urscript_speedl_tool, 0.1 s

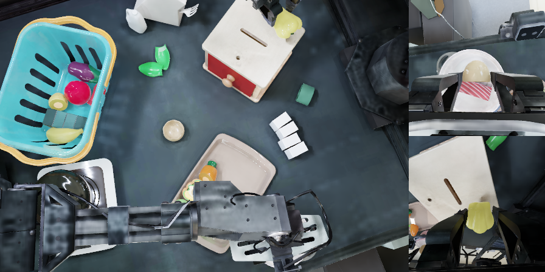R 138 550 324, 9 99 -14, 80 2 61, 38. L 136 624 -98, 22 91 -35, -96 15 -23, 38. Camera 707, 0 99 17, 100 0 0

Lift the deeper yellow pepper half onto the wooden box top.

speedl(in_tool([0.008, 0.002, 0.041, -0.02, 0.01, -0.03]), a=5) # right
rq_move(255) # right
speedl(in_tool([-0.015, -0.013, 0.053, 0.04, 0.09, 0.04]), a=5) # left
rq_move(255) # left
